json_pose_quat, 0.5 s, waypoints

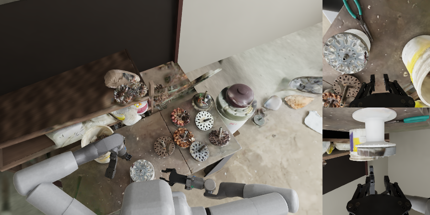R 227 -44 163, 33 91 -24, -94 34 0, 32. L 324 155 208, 0 0 -100, 41 91 0, 20. Camera 19 -29 1276, 50 -3 -87, -9 -100 -1
{"right": {"position": [0.227, -0.044, 0.163], "rotation": [0.507, -0.450, 0.644, 0.354], "gripper": 0.032}, "left": {"position": [0.324, 0.155, 0.208], "rotation": [0.001, -0.210, -0.978, 0.001], "gripper": 0.020}}

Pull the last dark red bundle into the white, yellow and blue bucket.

{"right": {"position": [0.227, -0.044, 0.164]}, "left": {"position": [0.304, 0.128, 0.167], "rotation": [0.001, -0.285, -0.958, 0.001], "gripper": 0.021}}
